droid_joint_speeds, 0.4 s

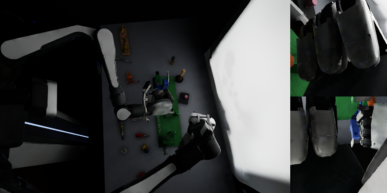R joints -1 -99 118 22 -60 -108, 533 -115 154, -56 -19 -81, -55 -65 53, 90, tips 28 132 69, 31 13 79, 22 72 5, 35 72 -11, 50 70 -24. L joints 31 -101 68 100 79 20, 464 120 92, 16 49 -86, 95 -31 0, 21, tips 37 -95 71, 37 -47 72, 19 -71 12, 34 -70 -2, 41 -78 -26. Camera 358 -130 866, 3 29 -96, 99 -11 0

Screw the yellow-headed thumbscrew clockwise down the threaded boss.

[0.00, 0.00, 0.00, 0.00, 0.00, 0.00, 0.01, 0.000, 0.000, 0.000, 0.000, 0.000, 0.000, 0.000, 0.000, 0.000, 0.000, 0.000, 0.000, 0.000, 0.000, 0.000, 0.22, 0.47, -0.41, 0.55, -0.62, -0.17, 1.00, 0.000, 0.000, 0.000, 0.000, 0.000, 0.000, 0.000, 0.000, 0.000, 0.000, 0.000, 0.000, 0.000, 0.000, 0.000]
